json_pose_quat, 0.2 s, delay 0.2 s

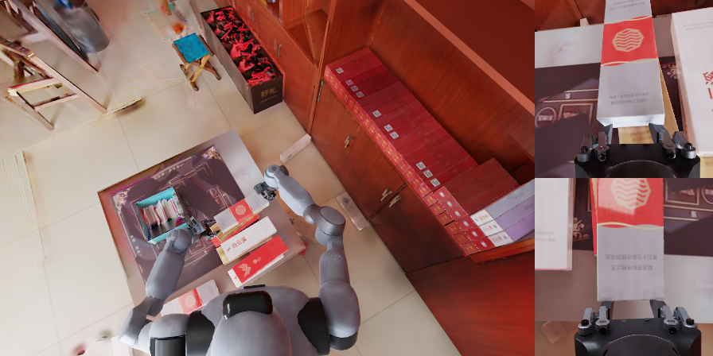R 607 -69 125, 10 17 -98, 88 44 17, 53. L 474 196 115, 38 -42 -82, -87 -46 -17, 53. Camera 45 -45 1581, 41 -3 -91, -11 -99 -2
{"right": {"position": [0.607, -0.069, 0.125], "rotation": [0.001, -0.519, -0.849, -0.101], "gripper": 0.053}, "left": {"position": [0.474, 0.196, 0.115], "rotation": [0.079, 0.804, -0.514, 0.289], "gripper": 0.053}}

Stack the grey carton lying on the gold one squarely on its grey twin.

{"right": {"position": [0.581, -0.041, 0.160], "rotation": [0.027, -0.512, -0.850, -0.118], "gripper": 0.052}, "left": {"position": [0.460, 0.194, 0.155], "rotation": [0.084, 0.800, -0.520, 0.287], "gripper": 0.052}}
